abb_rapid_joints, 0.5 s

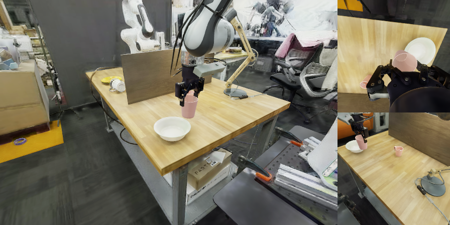R joints 22 13 -8 -139 7 153 5, 489 112 128, 2 2 -100, -2 100 2, 76. Camera 23 566 436, 71 -52 -48, -60 -80 -2
MoveAbsJ [21.7,12.6,-8.2,-138.7,7.3,152.6,4.9], vmax, fine, tool0;
g_MoveTo 76.4;

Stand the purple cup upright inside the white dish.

MoveAbsJ [28.9,16.4,-4.6,-132.1,3.4,148.7,13.8], vmax, fine, tool0;
g_MoveTo 36.1;
